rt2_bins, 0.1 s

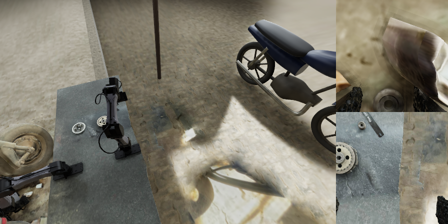R 275 -263 570, 44 1 -90, 1 -100 0, 94. L -3 673 15, 41 23 -88, 49 -87 0, 51. Camera -599 -332 1509, 56 -21 -81, -35 -94 0

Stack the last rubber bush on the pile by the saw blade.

0 128 128 128 128 128 128 0 128 128 128 128 128 128 118
